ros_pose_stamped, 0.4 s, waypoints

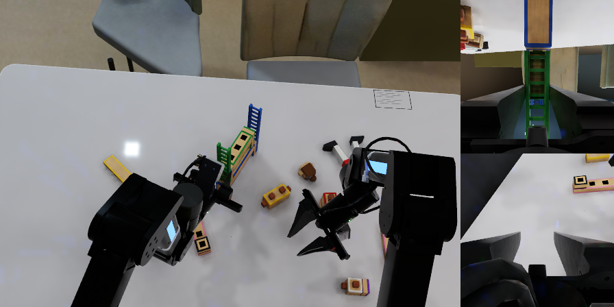R 306 -172 119, -35 70 -63, 94 31 -17, 46. L 484 -18 116, 81 -49 -31, 52 86 0, 31. Camera 6 -11 1023, 50 -2 -86, -4 -100 1
right_pose: {position: {x: 0.3064, y: -0.1719, z: 0.1194}, orientation: {x: -0.557, y: -0.710, z: -0.185, w: 0.388}}
right_gripper: {position: 0.0458}
left_pose: {position: {x: 0.4836, y: -0.0184, z: 0.1163}, orientation: {x: 0.216, y: 0.781, z: -0.157, w: 0.564}}
left_gripper: {position: 0.0312}

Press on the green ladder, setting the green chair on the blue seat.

right_pose: {position: {x: 0.3065, y: -0.1723, z: 0.1187}, orientation: {x: -0.559, y: -0.709, z: -0.184, w: 0.387}}
right_gripper: {position: 0.0467}
left_pose: {position: {x: 0.4840, y: -0.0179, z: 0.1158}, orientation: {x: 0.216, y: 0.781, z: -0.152, w: 0.566}}
left_gripper: {position: 0.0508}
